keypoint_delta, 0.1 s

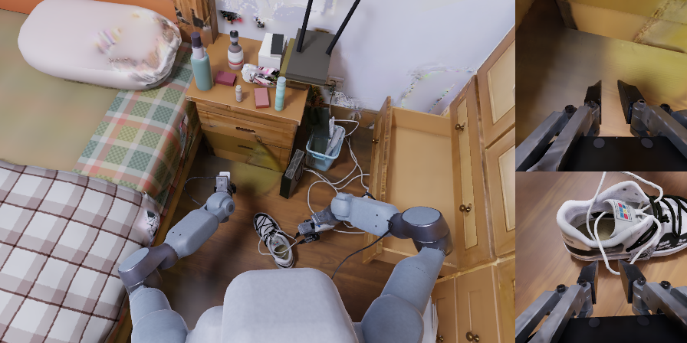R 179 1337 373, -50 85 -19, -36 0 93, 25. L -124 1297 627, 0 74 67, 100 0 1, 20. Camera 1448, 1 88 47, 100 -1 0

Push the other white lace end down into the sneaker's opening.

R493519494497501506501501497 L500500500504499501495499500
